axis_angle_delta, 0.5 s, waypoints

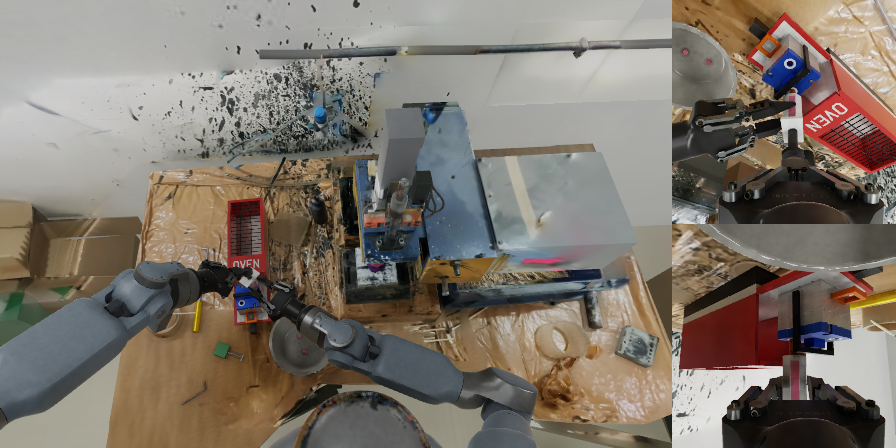R 451 201 139, 61 74 -27, -77 64 0, 26. L 452 208 217, 45 -46 -77, 71 71 0, 0. Camera 48 24 1187, 47 -3 -88, -5 -100 1

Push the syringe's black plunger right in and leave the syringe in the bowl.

right position: 0.0 0.0 0.0; rotation: 0.57 0.80 -0.19 0.8; gripper: 0.0
left position: 0.0 0.1 -1.0; rotation: 0.84 0.09 0.53 0.8
